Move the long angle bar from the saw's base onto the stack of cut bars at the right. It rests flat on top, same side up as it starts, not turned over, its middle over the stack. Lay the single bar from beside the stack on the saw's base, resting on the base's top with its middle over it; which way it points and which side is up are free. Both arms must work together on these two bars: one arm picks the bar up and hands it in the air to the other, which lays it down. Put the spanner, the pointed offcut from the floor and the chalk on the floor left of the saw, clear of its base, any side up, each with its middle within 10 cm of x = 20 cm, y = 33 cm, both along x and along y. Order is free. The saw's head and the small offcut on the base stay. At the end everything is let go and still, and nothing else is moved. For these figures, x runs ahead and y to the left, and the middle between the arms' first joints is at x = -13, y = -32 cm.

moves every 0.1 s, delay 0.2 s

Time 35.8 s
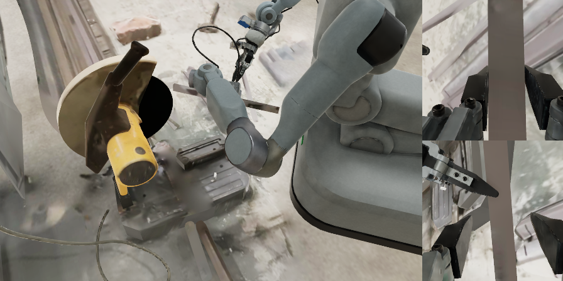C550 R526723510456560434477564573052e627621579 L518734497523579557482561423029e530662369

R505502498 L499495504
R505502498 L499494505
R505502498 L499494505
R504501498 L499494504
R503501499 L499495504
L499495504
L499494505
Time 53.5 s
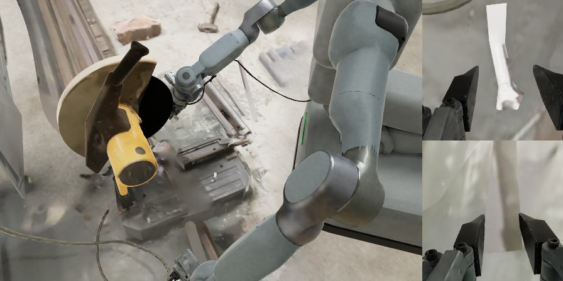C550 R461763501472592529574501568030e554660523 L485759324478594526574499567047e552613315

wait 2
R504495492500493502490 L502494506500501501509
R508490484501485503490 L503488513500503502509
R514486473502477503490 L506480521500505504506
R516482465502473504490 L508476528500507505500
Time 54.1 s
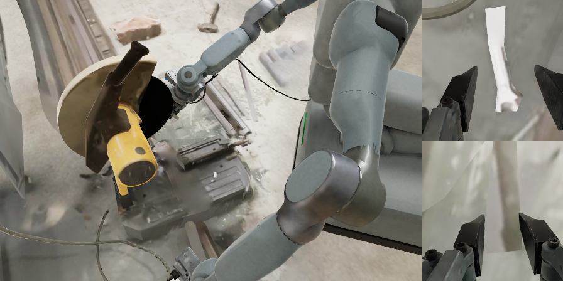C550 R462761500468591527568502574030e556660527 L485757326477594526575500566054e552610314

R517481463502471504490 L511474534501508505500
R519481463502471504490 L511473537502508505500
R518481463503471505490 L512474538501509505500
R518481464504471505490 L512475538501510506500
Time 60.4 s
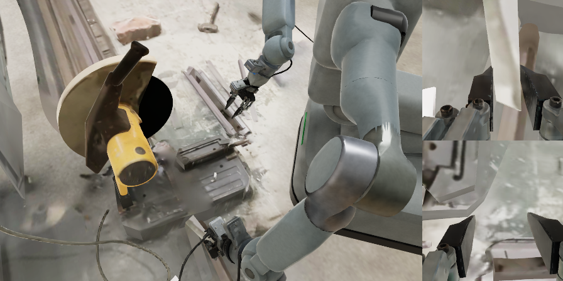C550 R521734480450586491459486590047e568629567 L498746349455576547575504566022e556602312

R516514546495529496500e543511514 L497525436500481499490
R516515549495530495500 L496527436500482500490e512533502
R514514548495530496500 L496528438501483501490e517539503
R514515551496530496500 L493526436501483502490
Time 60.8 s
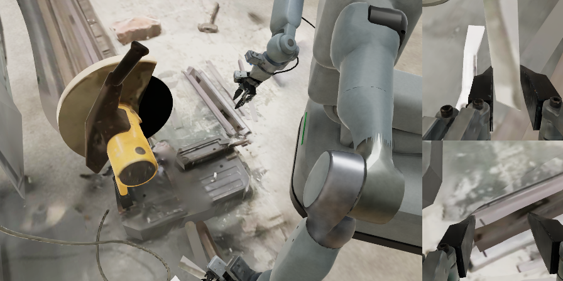C550 R527739498454589504500495600047e583632573 L496756325446577535555500584022e557612313

R515516550496530496500 L493522444500486503490
R514515550496530496500e531500506 L492519451499488503490
R514515550496530496500e531500505 L496510471499493501490
R514516550496530496500 L498502487
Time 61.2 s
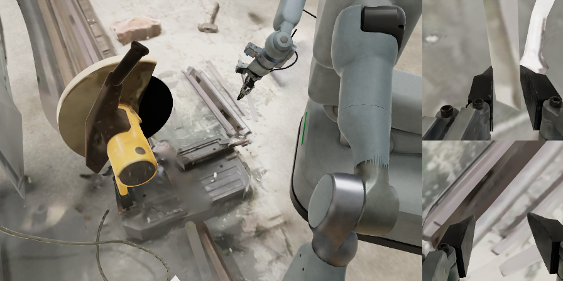C550 R533745516464592515541501591047e594631576 L494766304438574525536499593022e562625315

R513517550496529496500 L497497497
R513516551497529496500 L498498499
R513516552497530497500 L498498499e506501499
R513517551496530497500e520498502 L498498499e507501499
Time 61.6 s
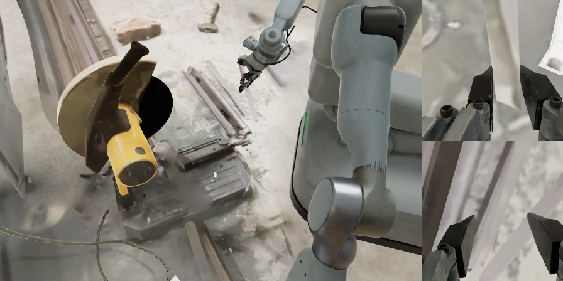C550 R540751534478595521575503566047e603630578 L494767302437574523534500594022e563629316

R514517552497530496500e520500501 L498499499
R514517551497529496500
R512514544497525497500
R511512541498521498500
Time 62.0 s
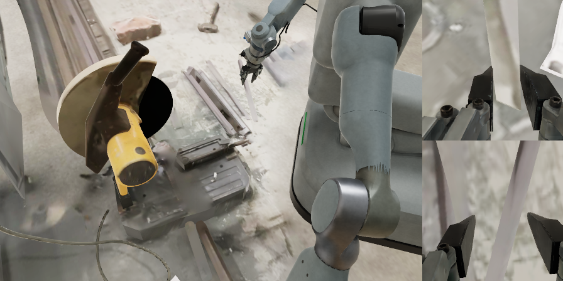C550 R545757549491597520594502534047e609629578 L493767301437574523534500594022e565629316

R506506525500512499500
R503502513501504499500
R501500503
hold
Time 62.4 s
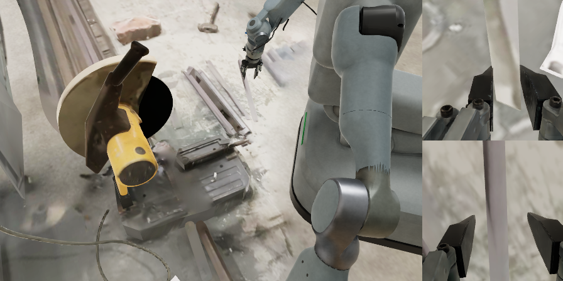C550 R548761561498598519599500511047e611629578 L493767301437574523534500594022e565630316

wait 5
R499509502 L500505500
R498518504 L500510500
R499528505 L500516501
R501532506 L499519500
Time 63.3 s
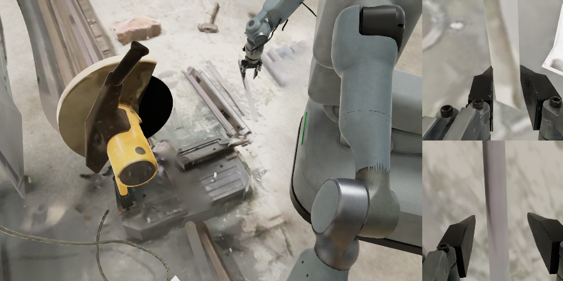C550 R547764562498598519599500511047e610631578 L493769301437574523534500594022e565632318

R503528505e500521490 L499516499
R504522505e503518491 L498511498
R503513503500502500460 L499504497499500501529
R502506501500501500460 L500500498500500500529
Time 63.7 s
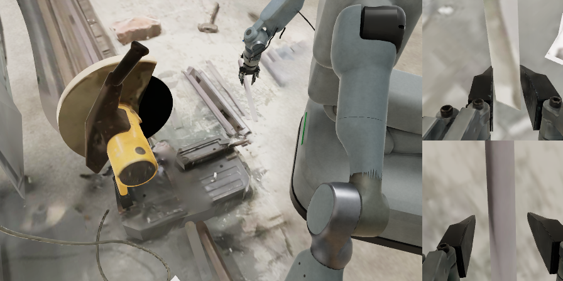C550 R547773564498598519599500511047e609636575 L493774302437574523534500594022e566639321

R500502500500500500465 L503496499500500500526
R499501499500500500476 L506493498500500500509
R499499499500500500475 L510481498e510476486
R499497499500500501475 L514471498e510463480
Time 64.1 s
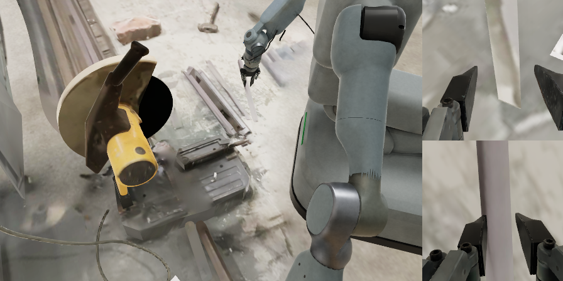C550 R547776565499598519600499510026e609638574 L494773300437574522534501594050e566637320

R499484499 L512469497
R499471500 L512476502
R496468501e513487506 L508489505
R492470499e512490504 L504497504
